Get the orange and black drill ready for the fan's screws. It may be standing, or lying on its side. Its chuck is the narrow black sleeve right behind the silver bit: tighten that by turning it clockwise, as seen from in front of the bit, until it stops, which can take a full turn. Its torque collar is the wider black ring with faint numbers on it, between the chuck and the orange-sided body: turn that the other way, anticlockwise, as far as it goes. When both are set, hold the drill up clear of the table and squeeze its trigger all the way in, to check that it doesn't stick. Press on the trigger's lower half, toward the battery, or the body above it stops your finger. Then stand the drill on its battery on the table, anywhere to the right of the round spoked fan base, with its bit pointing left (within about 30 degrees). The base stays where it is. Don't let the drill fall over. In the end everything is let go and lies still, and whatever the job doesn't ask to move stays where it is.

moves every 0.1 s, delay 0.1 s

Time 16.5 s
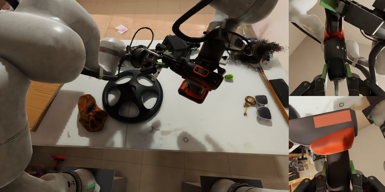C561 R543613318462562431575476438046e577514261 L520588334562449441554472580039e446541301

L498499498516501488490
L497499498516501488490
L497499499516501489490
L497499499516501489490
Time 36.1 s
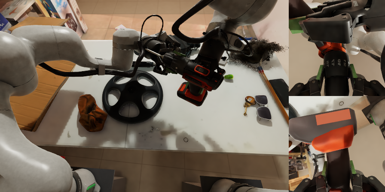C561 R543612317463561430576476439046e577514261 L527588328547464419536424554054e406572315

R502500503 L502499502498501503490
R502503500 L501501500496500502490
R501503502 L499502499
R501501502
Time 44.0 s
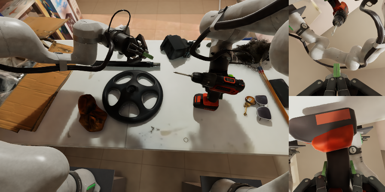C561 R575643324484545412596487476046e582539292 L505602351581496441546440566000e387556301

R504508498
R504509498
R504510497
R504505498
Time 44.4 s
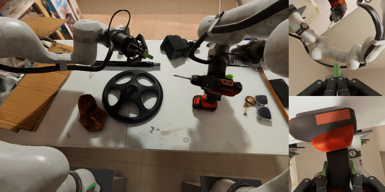C561 R575647324484545412596487476046e582541294 L505602350580496441546440566000e386557301

R504504498
R504505498
R504507497
R504505497
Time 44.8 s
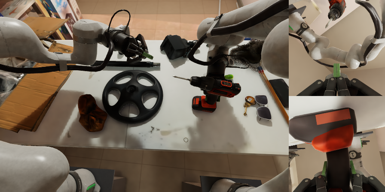C561 R575649324484545412596487476046e582542295 L505602350580496441546440566000e386557301

R505504497
R505504497
R505504497
R505504497
R505504497
R504504498
R504504498
R504504498
R503504498
R503504499
R503504499
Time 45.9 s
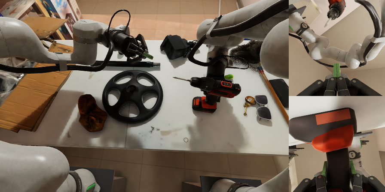C561 R575650324485544412597487477046e582543295 L505602350580496441546440566000e386557301

R502504499
R502503499500500499531
R502503500500500499531
R502503500500500500531
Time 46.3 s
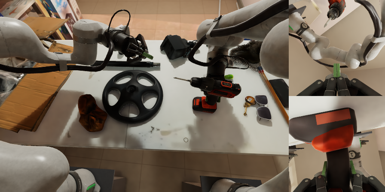C561 R576650324486544411597486478050e582543296 L505602350580496441546440566000e386557301

R499501503501500500524
R498496509500500500515
R499493513500500500506
R501491518
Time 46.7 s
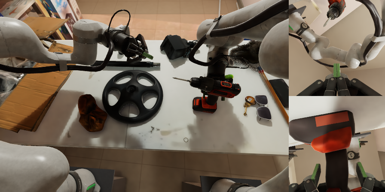C561 R577650325486544411597487478077e582544296 L505602350580496441546440566000e386557301

R502491519
R502491518
R501494512
R500496509
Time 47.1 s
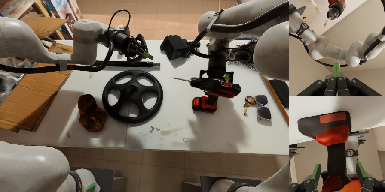C561 R578646332486544411597487478077e583548298 L505602350580496441546440566000e386557301

R500496508
R500495509
R500496508
R500497507
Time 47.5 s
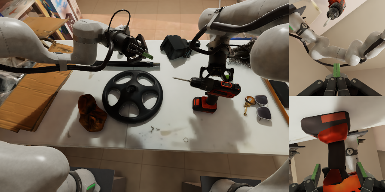C561 R578645335486544411597487478077e583550300 L505602350580496441546440566000e386557301

R500497507
R500496507
R500497504
R499499502
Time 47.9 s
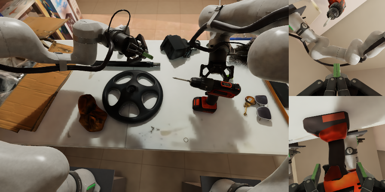C561 R579644338486544411597487478077e583552301 L505602350580496441546440566000e386557301

hold
hold
hold
hold
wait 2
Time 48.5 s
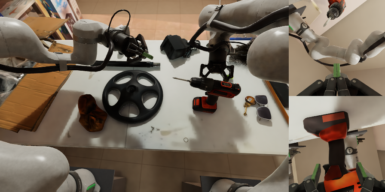C561 R578643338486544411597487478077e583553301 L505602350580496441546440566000e386557301

hold
hold
hold
hold
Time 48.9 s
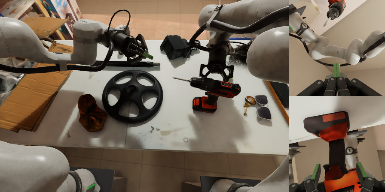C561 R578643338486544411597487478077e583553301 L505602350580496441546440566000e386557301

hold
hold
hold
hold
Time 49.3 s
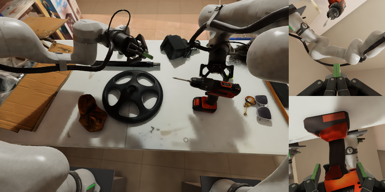C561 R578643338486544411597487478077e583553301 L505602350580496441546440566000e386557301

hold
hold
hold
hold
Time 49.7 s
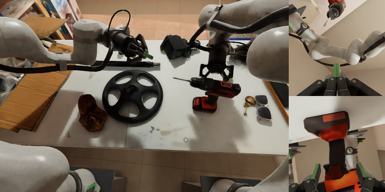C561 R578643338486544411597487478077e583553301 L505602350580496441546440566000e386557301

done
